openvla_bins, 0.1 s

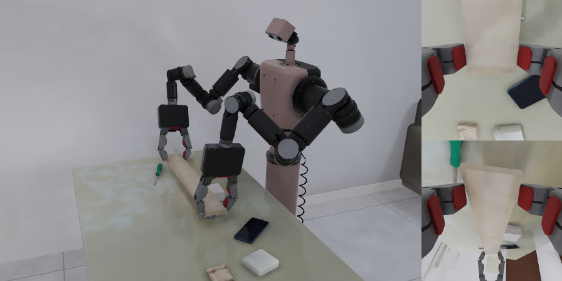R -168 89 2020, 7 99 -16, 94 -1 35, 71. L 11 255 1586, -15 90 40, 94 1 35, 72. Camera 857, 0 -94 -34

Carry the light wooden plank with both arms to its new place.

128 129 124 128 128 129 140 127 130 123 128 128 129 139
